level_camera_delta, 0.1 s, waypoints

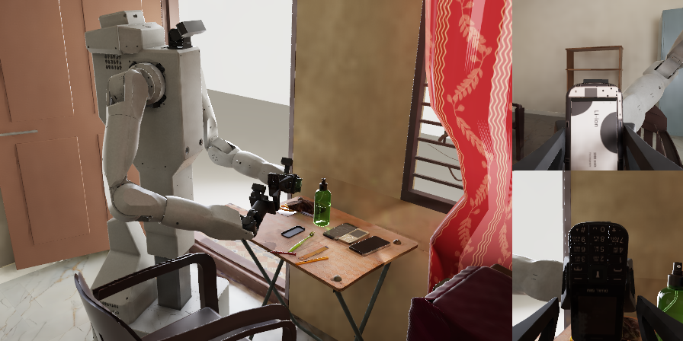R 61 707 1710, 43 -37 82, 89 0 -46, 62. L 73 683 1731, -44 -36 -82, -88 0 47, 45. Camera 889, 0 34 94, 100 0 0

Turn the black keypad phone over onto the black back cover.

R502499506500500500501 L500499500501500499489
